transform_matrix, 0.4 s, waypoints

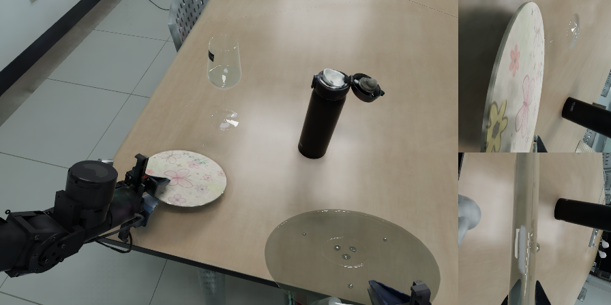R 230 -239 115, 82 29 -49, 46 16 87, 8. L 371 128 66, 76 -36 -55, 49 -24 84, 25. Camera 67 -56 593, 61 11 -78, 17 -98 0
right matrix: -0.337 0.460 0.822 0.230 0.941 0.164 0.295 -0.239 0.001 0.873 -0.488 0.115; gripper: 0.008
left matrix: 0.429 0.492 0.757 0.371 0.903 -0.241 -0.355 0.128 0.008 0.836 -0.548 0.066; gripper: 0.025

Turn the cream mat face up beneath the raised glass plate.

right matrix: -0.348 0.453 0.821 0.229 0.937 0.174 0.302 -0.239 -0.006 0.875 -0.485 0.115; gripper: 0.000
left matrix: 0.432 0.649 0.627 0.365 0.902 -0.312 -0.298 0.132 0.002 0.694 -0.720 0.036; gripper: 0.046
